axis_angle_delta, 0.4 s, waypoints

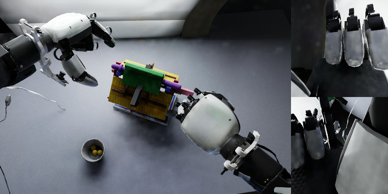R 337 -106 205, 38 1 -92, -70 -65 -30, 91, tips 17 135 79, 20 18 93, 23 74 8, 40 72 -2, 58 70 -13. L 487 128 234, -29 -82 -49, 92 -37 8, 90, tips 30 -132 70, 34 -18 82, 15 -76 6, 30 -74 -6, 46 -72 -18. Camera 166 40 744, 40 -2 -92, -6 -100 0

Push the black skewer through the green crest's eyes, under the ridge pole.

done
